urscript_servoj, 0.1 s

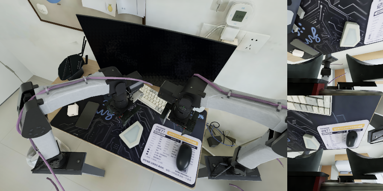R joints 58 97 82 -74 2 87, 135 -122 129, 4 0 -100, -47 -88 -2, 87. L joints -54 110 95 -76 1 -13, 180 128 118, -2 -1 -100, -66 -75 2, 86. Camera -84 -5 719, 54 3 -84, 3 -100 -1
servoj([1.0187, 1.6872, 1.4269, -1.2862, 0.0262, 1.5115]) # right
rq_move(1) # right
servoj([-0.9488, 1.9136, 1.6628, -1.3219, 0.0246, -0.2278]) # left
rq_move(4) # left

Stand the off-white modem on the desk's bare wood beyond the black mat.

servoj([0.9497, 1.5600, 1.3111, -1.3007, 0.0186, 1.4342]) # right
rq_move(0) # right
servoj([-0.9980, 2.0836, 1.8597, -1.3573, 0.0085, -0.3466]) # left
rq_move(1) # left
